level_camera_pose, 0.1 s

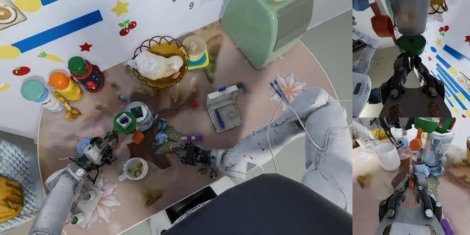R -13 847 89, -96 19 22, 22 0 98, 10. L -229 763 137, 67 -7 74, -74 0 68, 8. Camera 914, 0 97 26, 100 0 0
R497712272404519522522500598010 L443691284567493574426500568008

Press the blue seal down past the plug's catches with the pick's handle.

R497714272404519522522500597000 L443691284567493574426500568000
